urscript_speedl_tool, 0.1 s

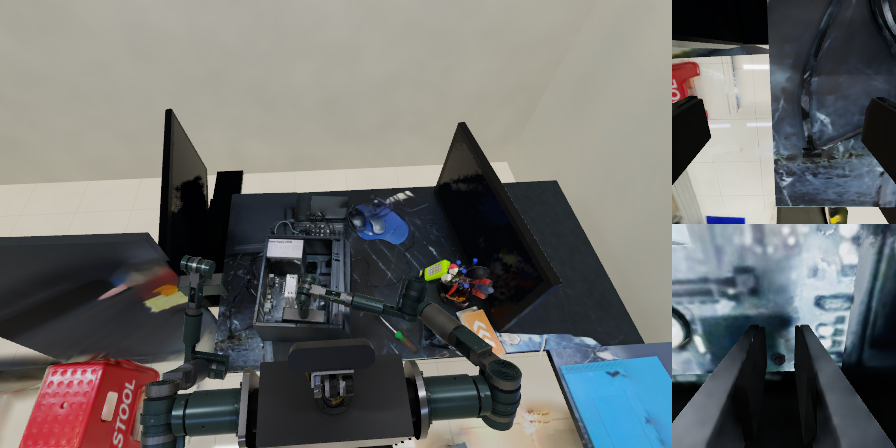R -117 1360 440, -4 100 -1, 100 4 -7, 14. L -455 1257 529, 1 100 3, 100 -1 7, 80. Camera 1393, 0 83 56, 100 0 0

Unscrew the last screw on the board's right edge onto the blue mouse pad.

speedl(in_tool([0.001, 0.008, 0.006, 0.00, -0.03, 0.58]), a=5) # right
rq_move(215) # right
speedl(in_tool([0.000, 0.000, 0.000, 0.00, 0.00, 0.00]), a=5) # left
rq_move(0) # left
